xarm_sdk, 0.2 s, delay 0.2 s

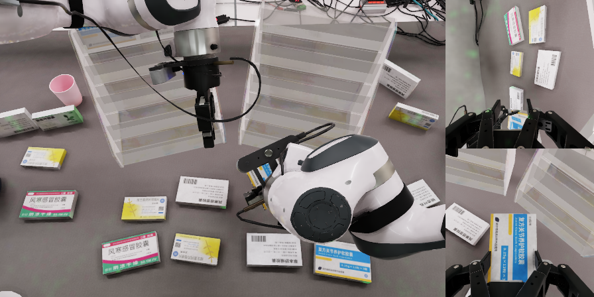R 285 -85 128, 52 5 -85, 38 -91 17, 74. L 348 51 221, -64 -8 -77, 77 -1 -64, 50. Camera -23 2 799, 52 3 -86, 0 -100 -4
right.set_servo_cartesian([284.6, -84.8, 127.9, 168.5, -29.2, 28.7])
right.set_gripper_position(705)
left.set_servo_cartesian([348.3, 51.1, 220.8, -140.2, 3.7, 92.6])
left.set_gripper_position(480)

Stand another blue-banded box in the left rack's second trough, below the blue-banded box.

right.set_servo_cartesian([288.0, -39.7, 136.1, 155.6, -28.6, 54.0])
right.set_gripper_position(709)
left.set_servo_cartesian([348.3, 51.0, 220.8, -140.2, 3.6, 92.6])
left.set_gripper_position(481)
